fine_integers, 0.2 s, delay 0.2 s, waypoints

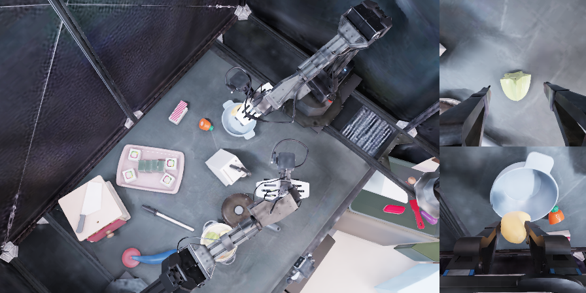R 133 -255 122, 40 -1 -92, 4 100 1, 29. L -100 -133 107, 25 -33 -91, -77 -63 2, 55. Camera -121 151 1301, 19 -21 -96, -75 -66 -1
13295,-25470,12186,620,27273,-21,2924,-10023,-13294,10718,26145,-12306,5629,5529

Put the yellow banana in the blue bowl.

13273,-25502,12257,584,27281,-59,1122,-10544,-13107,8194,26439,-12088,5748,5540
